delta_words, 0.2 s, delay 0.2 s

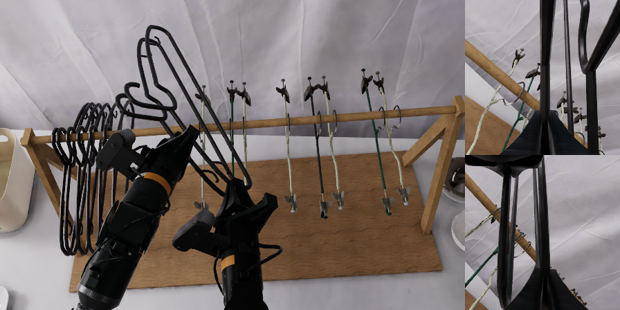R -45 649 372, -6 9 99, 64 -76 10, 4. L -141 629 457, 16 39 91, 64 -74 21, 3. Camera 1075, -6 83 56, 100 8 0

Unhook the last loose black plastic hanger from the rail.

R left 4 down 6 away 1 tipaway 0 close 4 L right 0 tipaway 0 close 3
